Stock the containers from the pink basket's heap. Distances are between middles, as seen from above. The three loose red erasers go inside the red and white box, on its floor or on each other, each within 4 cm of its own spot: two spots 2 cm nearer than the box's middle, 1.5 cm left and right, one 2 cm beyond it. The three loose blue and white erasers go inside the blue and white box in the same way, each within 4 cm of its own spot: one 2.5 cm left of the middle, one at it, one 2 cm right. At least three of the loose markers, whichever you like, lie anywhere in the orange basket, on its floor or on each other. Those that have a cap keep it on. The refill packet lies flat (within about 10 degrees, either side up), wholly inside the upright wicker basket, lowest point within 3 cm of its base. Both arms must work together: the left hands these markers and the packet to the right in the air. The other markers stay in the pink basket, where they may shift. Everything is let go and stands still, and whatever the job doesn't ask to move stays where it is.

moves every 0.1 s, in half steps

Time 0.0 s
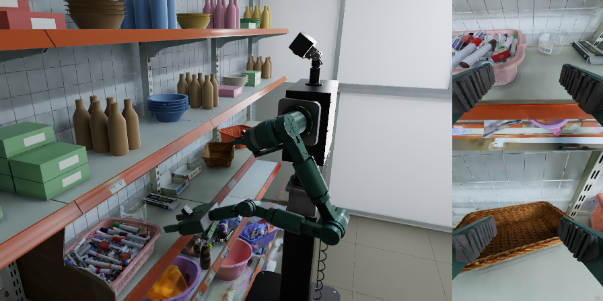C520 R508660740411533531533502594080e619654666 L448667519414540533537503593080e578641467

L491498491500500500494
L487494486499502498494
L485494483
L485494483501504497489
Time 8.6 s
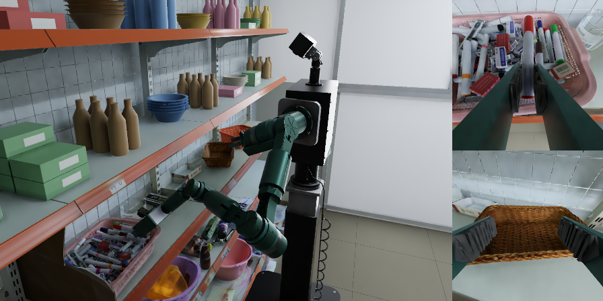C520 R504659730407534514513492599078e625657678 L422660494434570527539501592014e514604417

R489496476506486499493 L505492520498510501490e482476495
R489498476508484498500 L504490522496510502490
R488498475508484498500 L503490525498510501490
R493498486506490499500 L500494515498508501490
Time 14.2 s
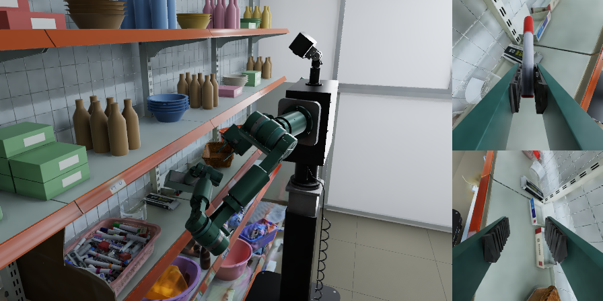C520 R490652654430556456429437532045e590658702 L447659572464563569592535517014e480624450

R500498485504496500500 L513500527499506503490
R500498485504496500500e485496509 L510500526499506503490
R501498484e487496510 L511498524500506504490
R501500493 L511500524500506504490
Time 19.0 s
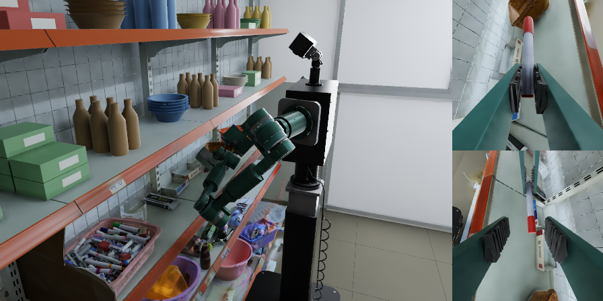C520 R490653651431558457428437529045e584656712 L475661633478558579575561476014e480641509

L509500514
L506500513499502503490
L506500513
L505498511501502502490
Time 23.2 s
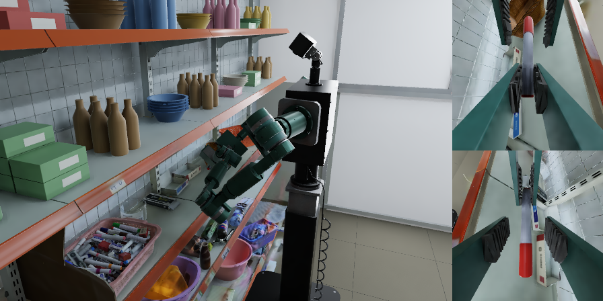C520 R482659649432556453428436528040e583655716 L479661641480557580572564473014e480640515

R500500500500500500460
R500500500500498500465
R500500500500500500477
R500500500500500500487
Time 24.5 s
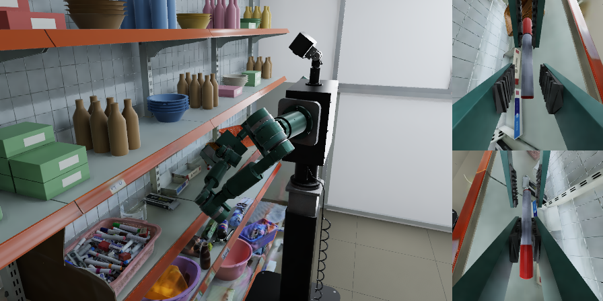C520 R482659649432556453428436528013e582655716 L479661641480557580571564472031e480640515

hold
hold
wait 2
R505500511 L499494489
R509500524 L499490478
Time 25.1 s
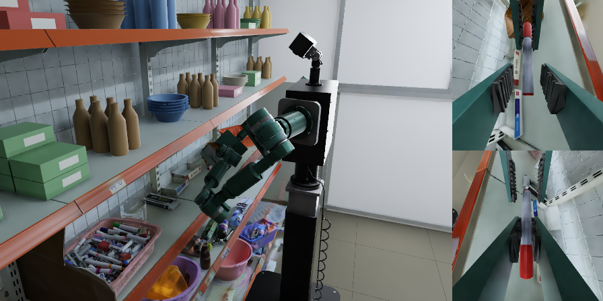C520 R483659650432557453428437528013e583654717 L479659640481557580571564472032e479640514

R508502527 L498492477
R507502525 L495496476502498499500
R508500527497504499490 L493498475
R508500527 L493498475501496497500
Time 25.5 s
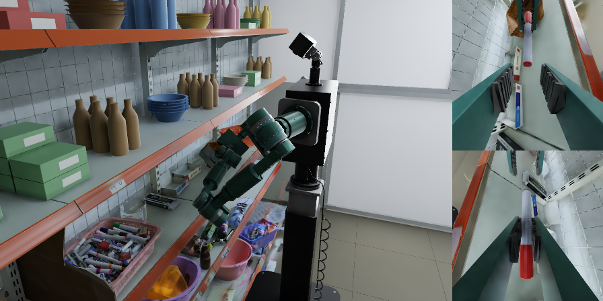C520 R485660656432556454428437529013e586654721 L478658635480556580572564473032e479640510

R508500527499504498490 L493496475
R506500528 L493496475501496497500
R508500527497504499490 L493498475
R508500527 L493498475502498499500
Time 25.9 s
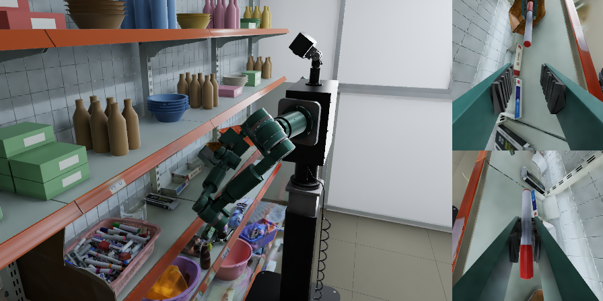C520 R486659662431557455428438532013e589654725 L477657630479556581573563475032e479641505

R504502518499502498490 L493498481
R505502520497504499490e513504499 L492500482501496497500
R507500525497506499490e520504500 L490500478502494495500
R508500527496506497490 L488500475503496496500
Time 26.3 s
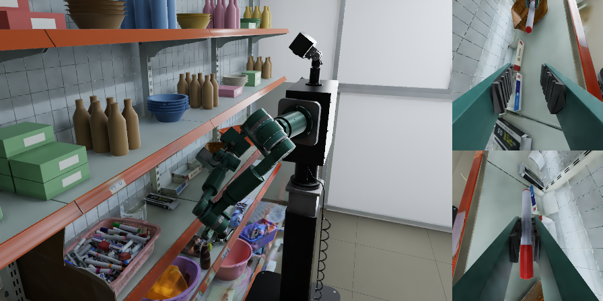C520 R487660667430556456429439535013e593654726 L475657625478555580576562478032e479642500

R506500526496504497490 L488500475503496496500
R506500526497506499490 L489502476503496496500
R508500527497506499490 L489502476501496497500
R508500527496504497490 L488500475501494497500e514510478
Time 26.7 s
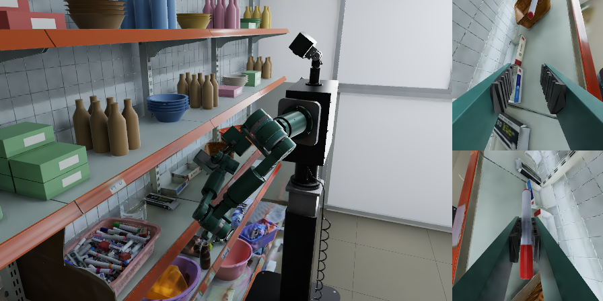C520 R489659673429556457429441539013e596654729 L472657620477554581578560482032e480642494

R505500520 L492500482e516510482
R507500519499504498490e513502499 L493502481503498496500
R507500525497506499490e517502499 L492500477503496496500
R507500525496506497490 L489502476503494496500
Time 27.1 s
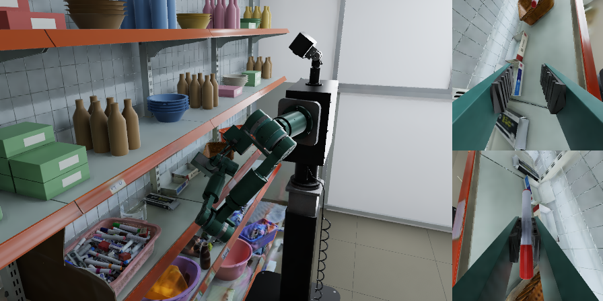C520 R490659677429557459430443543013e599654730 L470658615475553581579559485032e483644489

R506500528496506497490 L489500476503496496500
R506500528 L488500475500496496500
R508502527497504499490 L488500475502494495500
R507500525497506499490 L488502475503494496500e516506473
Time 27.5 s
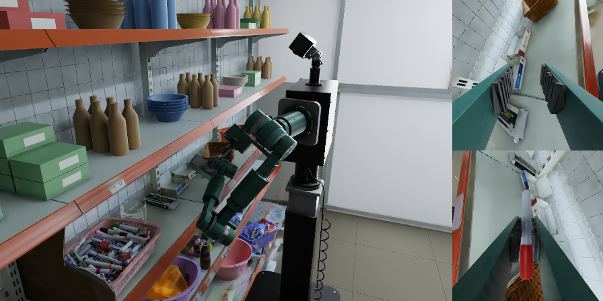C520 R492660683428556460431444546013e602653733 L468658610474553581582556490032e484644484

R504500518 L493502481
R505500520497504499490 L494500483501498497500
R507498525496506497490e514502498 L490500478503496496500
R508500527496506497490e514502498 L488500475503496496500
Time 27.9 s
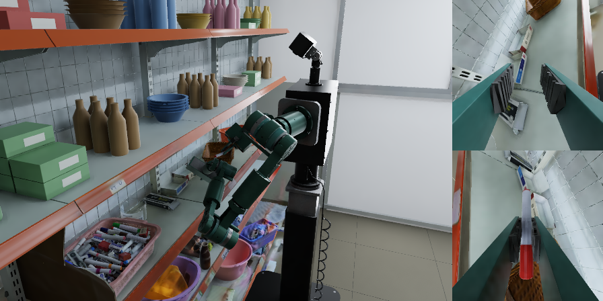C520 R493659688427557462432446550013e605652734 L466658605473552581583555493032e486644479

R507500525497506499490 L490500474503496496500
R508500527497506499490 L488500475503494496500e519504475
R508500527496506497490 L489502476503494496500e518504478
R508500527496506497490 L491502476503496496500
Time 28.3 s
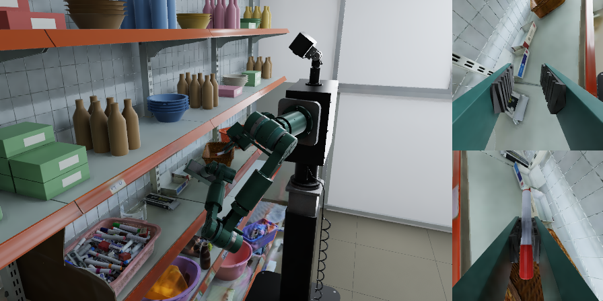C520 R494659694426557464434448554013e608652735 L463658600471551581585553497032e489644473

R505500520 L493502481
R505502520497504499490 L492500484501496497500
R507500523497506499490 L490500478503494496500
R508500527497506499490 L490500474503494496500
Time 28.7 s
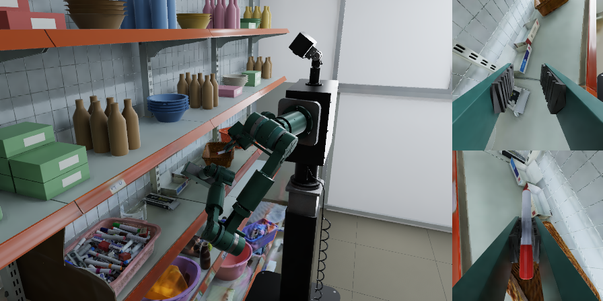C520 R496659699425557465435450558013e611651737 L461658595469551581586551501032e491643468

R508500527497506499490 L490500474503496496500
R507500525496506497490 L489500476503496496500
R507500525496506497490 L489502476503494496500
R507500525497506499490 L491502476503496496500
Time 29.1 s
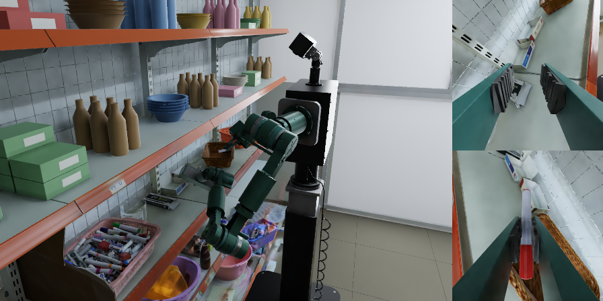C520 R497659705424557468438452562013e615650739 L459658590468549581587549505032e493642463

R508500527497506499490e516500497 L491500476503496496500
R508500527497506499490 L489500476503494496500e520500482
R508500523497506499490 L491500476501494497500e518502483
R509500524496506497490 L491500476503496496500
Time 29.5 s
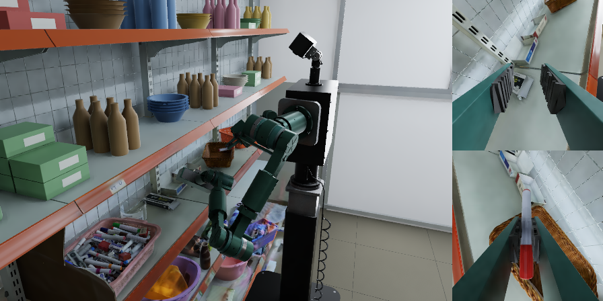C520 R499659710423557470440454565013e618649739 L457657585466549580588547509032e496641458

R508500527496506497490 L491502476503496496500
R508500527497508499490 L490502474503494496500
R508500527497508499490 L491500476503494496500
R507502525497506499490 L490500478503494496500
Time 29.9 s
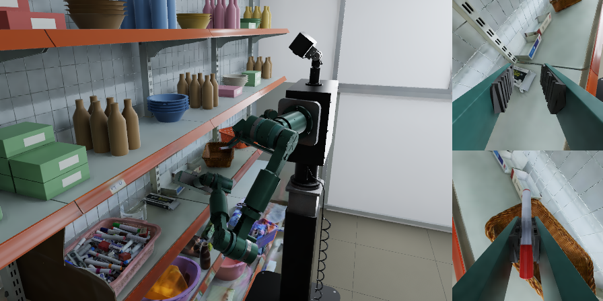C520 R501659716422557473443456569013e621648740 L455658580464548580589544514032e499640453

R507500525497506499490 L489500476503494496500
R509500524496506497490 L490502474503494496500
R510500526496508500490 L491502476503494496500
R508500527496508500490 L491500476503496496500
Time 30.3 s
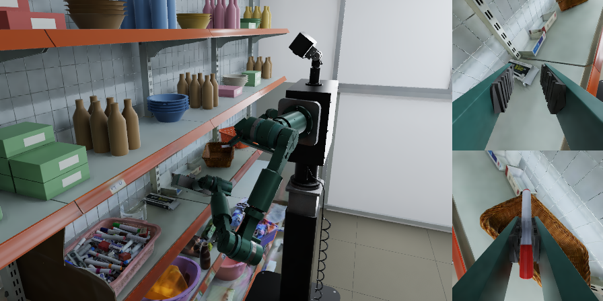C520 R502659721421556475447458573013e624647741 L452658574461547579589542519032e502639449

R507500525496506497490 L491500476503496496500
R507500525497506499490 L491502476500494496500
R510500526497508499490 L491500476503494496500
R510500526497508499490 L490500474503494496500
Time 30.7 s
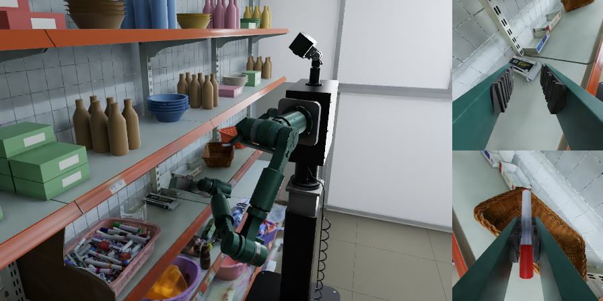C520 R504659727421557478450460577013e627646742 L450657569459547578589539523032e505636444

R508500527497508499490 L492502473503494496500
R509500524497506499490 L491500476503494496500
R509500524497506499490 L492500477503494496500
R508500527496508497490 L491500476503494496500
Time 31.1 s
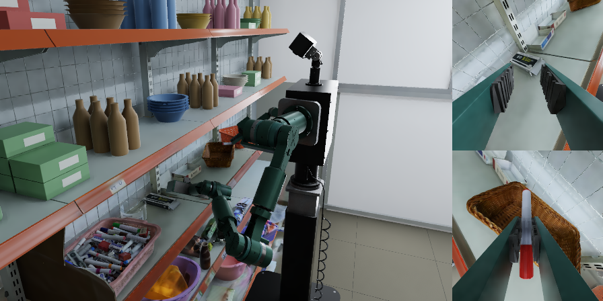C520 R506658733420557481454462580013e630645743 L448657564457546578589536528032e508635441

R508500527496508497490 L491502476503492496500
R510500526496508500490 L491500476503492496500
R509502524496508500490 L491500476503494496500e509486482
R509502524497508499490 L491502476503494496500
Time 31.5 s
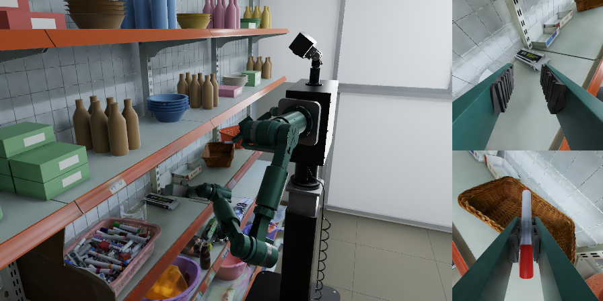C520 R508659739419557484459465584013e632644743 L446657558454546576588533534032e512633437

R509500524497508499490 L493502475501494497500
R510500526497508499490 L493500475503492496500
R508500527497508499490 L490500474503492496500
R507500525497508499490 L492500477503494496500
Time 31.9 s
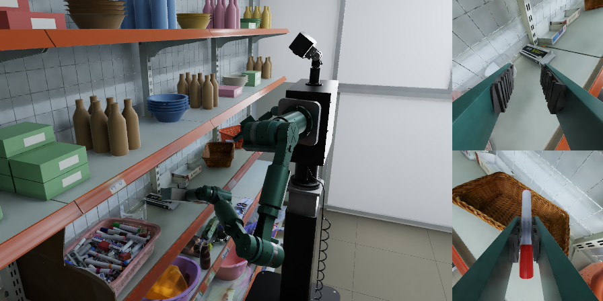C520 R510659744419557488464467587013e634643743 L444658552451546574587531539032e515631435

R509500524496508500490 L493500477503494496500
R510500526496508500490 L493502475503492496500
R510500526497508499490 L491500476503492496500
R510500526497508499490 L493500475503492496500
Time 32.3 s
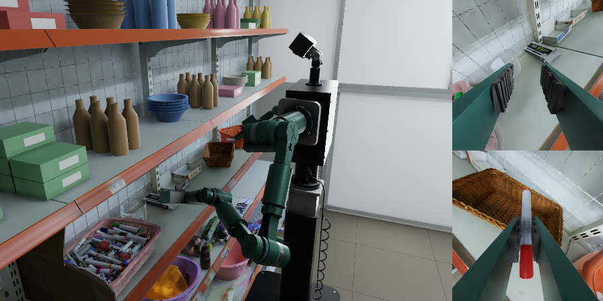C520 R512659750419557491469470590013e636642743 L442658547448545572585528545032e519630433

R509500524497508499490 L493500475503492496500
R509500524497508499490 L493500475503492496500e512488488
R509500524496508500490e499506489 L491500476503492496500e512488488
R508500527496508500490e497508488 L491502476501492497500
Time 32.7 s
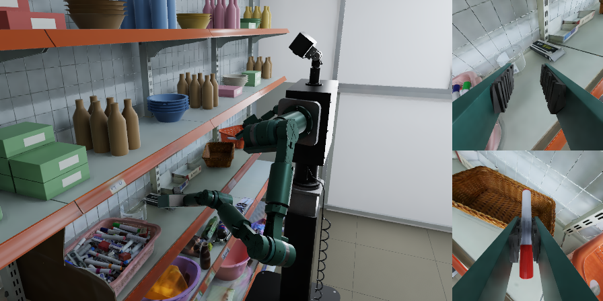C520 R514658756418557495475472593013e637643742 L440658542444545570583524550032e523628431

R508500527497508499490 L493500475503492496500
R509500524497508499490 L493500475503492496500
R509500524496508500490 L493500475504490498500
R509500524496508500490 L493502475504490498500
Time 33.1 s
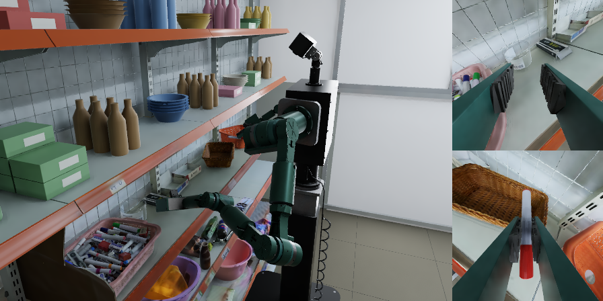C520 R515658761418558499480474595013e637643741 L438658536440545567580522557032e527628430

R510500526497508499490 L493502475503492496500e513490490
R510500526497508499490e492510488 L493500475503492496500e508488489
R509500524497508499490e491514485 L493500475503492496500
R509498524496508500490 L493500475503490496500
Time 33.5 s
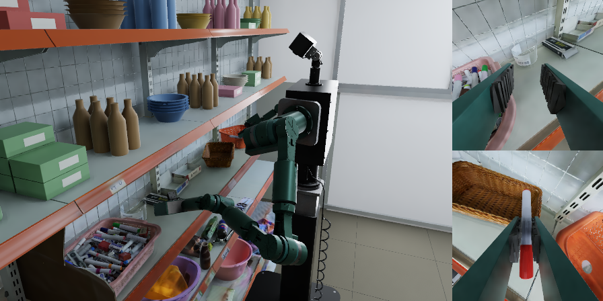C520 R518659766419559502485477596013e637644739 L437658530437545564576518562032e530627428

R510498526496508500490 L493500475503490496500
R508500527498508501490 L493502475503490496500
R508500527498510501490e491510486 L493500475503490496500
R509500524496510500490e487512486 L493500475504492498500
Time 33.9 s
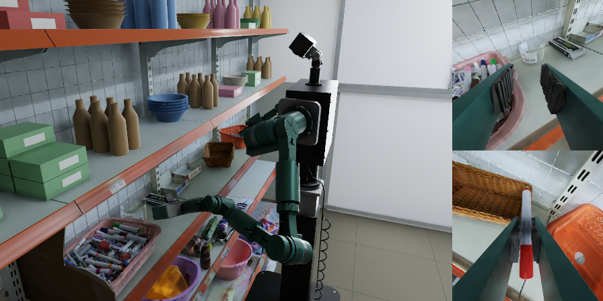C520 R520658772419558506492479598013e636645739 L435657525434545560572515568032e534627429

R508500523496508500490 L493502475504490498500
R509498524496508500490 L494502474503490496500
R510500526497508499490 L493500475503490496500e510490493
R510500526498508501490e486510489 L492500473503490496500e508492494
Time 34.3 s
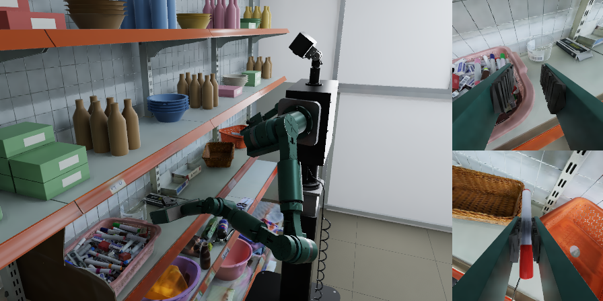C520 R522658778419559509498482598013e635645738 L433657519430545556567511574032e538627429

R509500524496508502490e482514484 L493500475501492497500
R509500524496510500490 L493502475504490498500
R510500526497510499490 L494502474504488498500
R510500526498508501490 L494500474503490496500
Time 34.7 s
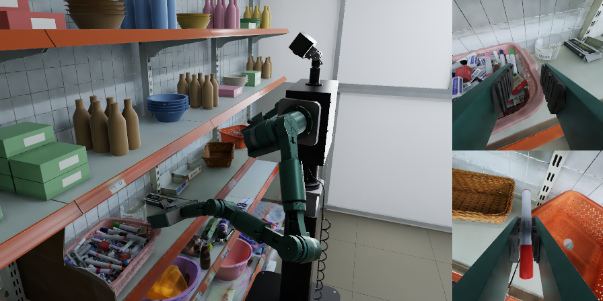C520 R524658783420559513505484599013e633647736 L432658514427545552561509579032e542628429

R510498526496508502490e481510493 L493500475503490496500e507494497
R509500524496508500490e476512491 L493502475503490496500
R507500525496508500490 L493502475504490498500
R508498527496510502490 L494500472504490498500
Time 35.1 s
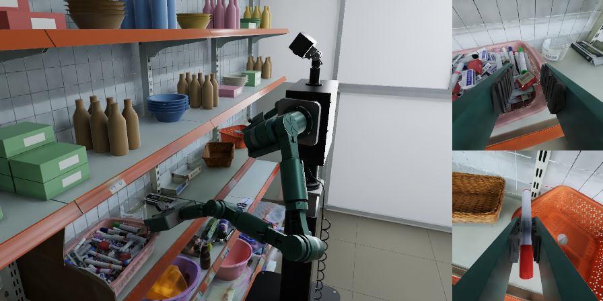C520 R526658789421559517511487599013e630648735 L430657508424545547555506583032e544627430

R510498526498510501490 L494500474503490496500
R509500524497508499490e477508493 L493500475503488496500
R509500524496508500490e470510492 L493500475504490498500
R509498524496508502490 L494502478504492498500
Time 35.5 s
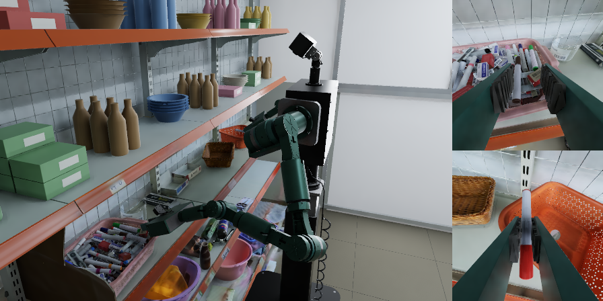C520 R528658795422559520518489598013e626649735 L429658503421545542549503587032e546628431

R510498526498510501490 L497502484504492498500
R510500526496510502490 L496500486502494499500
R510500526496508502490e474506497 L495500485502494499500e499492494
R509500524497508499490e467508496 L497500484502494499500e500490491
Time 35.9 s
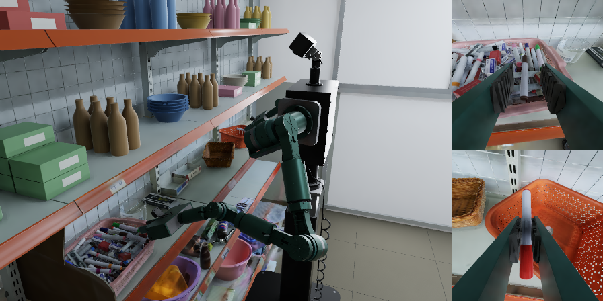C520 R530658800423559524524491597013e624650735 L428658499420545539543500590032e548628431

R507498523496510500490 L498500492
R508498527496510502490
R510500526498508501490
R509500524496508502490e472504497
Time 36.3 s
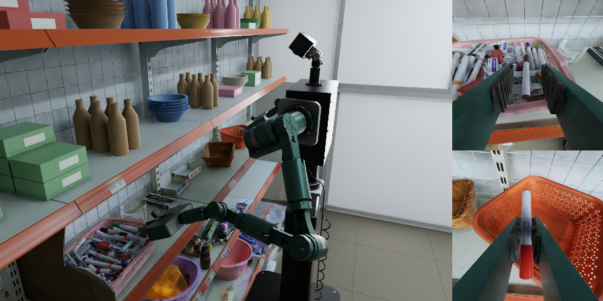C520 R532658806425560528531494595013e621650735 L428658498419545538543500590032e548628431

R509498524496508502490e465506496
R504498514
R503500512498504501490
R506500517498506501490
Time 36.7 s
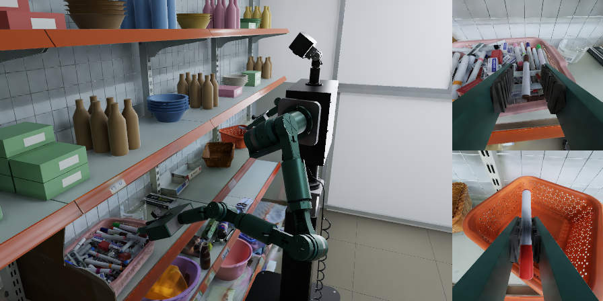C520 R533658809426560530534496594013e616650735 L428658498419545538543500590032e548628431

R507500519498506501490e475502498 Le494490492
R508500516498506501490e471502498 Le494490492
R504500514498506501490
R504500514498504501490
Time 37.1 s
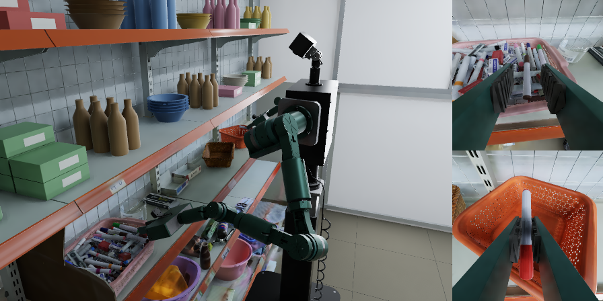C520 R535658813427560532538497592013e612651735 L427658498419545538543501590032e547627430

R505498511498504501490
R505498511e479500499
R502500510500504500490e475500498
R501500506
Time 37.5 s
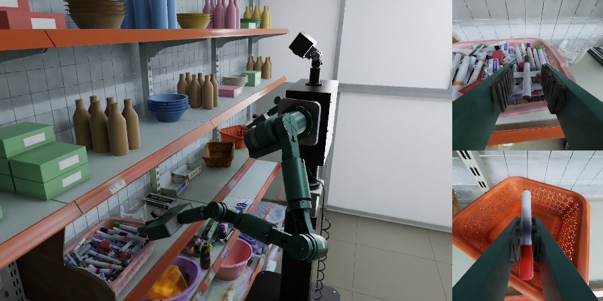C520 R536658815428560534541498591013e610651735 L427658498419545538543501590032e547627430

R503500505498502501490
R503500507
R503500507498502501490 Le494490492
R503498507498504501490e482500500 Le493488490
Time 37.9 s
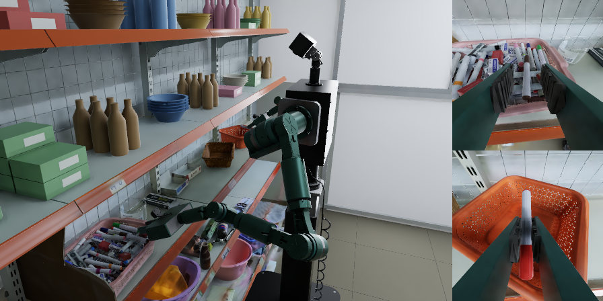C520 R536658817428560535543499590013e609650735 L427658498419545538543500590032e547626429

R503498507e479500499
R501500506500502500490
R502500508500504500490
R503500507
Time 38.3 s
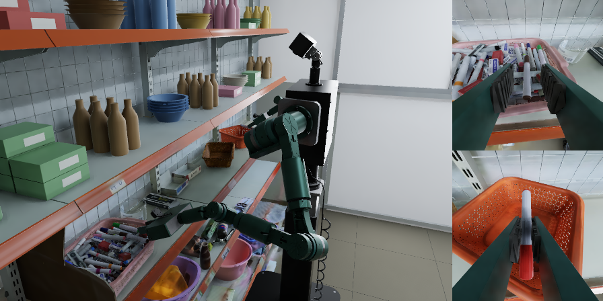C520 R537658818429560536544499590013e606650735 L427658498419545538543501590032e547626429

R503500507498502501490
R503500507
R503500505500502500490
hold
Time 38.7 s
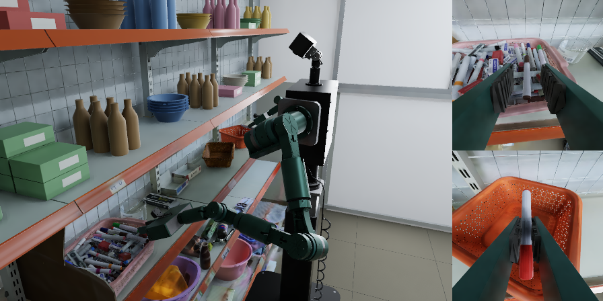C520 R537658819429560536545500589013e606650736 L427658498419545538543501590032e546625428

hold
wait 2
R493508503499502498490 L498508501497500493500
R485518505499504498490 L496514500493500486500
R484520503 L496514500493500486500
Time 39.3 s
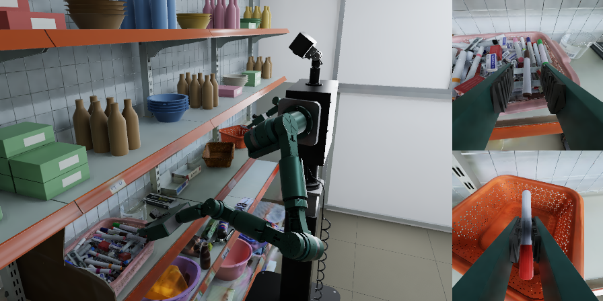C520 R536660820430561538547500588013e605650735 L427660498423552537543500590032e540622425

R486520502499504498490 L496512502494500487500
R485520505 L496514502493500486500
R483522506499504498490 L496514500493500486500e439466478
R485522505499506498490 L496514500493500486500e438462480
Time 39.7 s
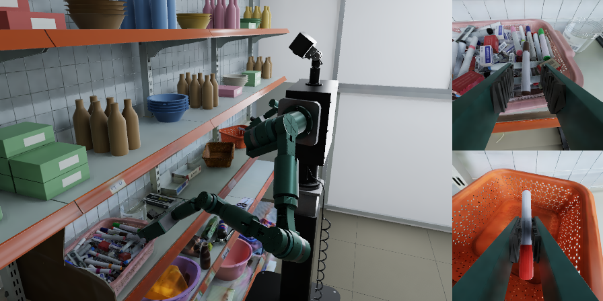C520 R532665822432562540550500586013e602651733 L427663499429561534543499590032e529617422

R486518502 L496512500491502486500
R484518503498502496490 L496512502493502490500
R482520504497504495490 L496512502497500493500
R482520504497504495490e495498503 L496514500497500493500
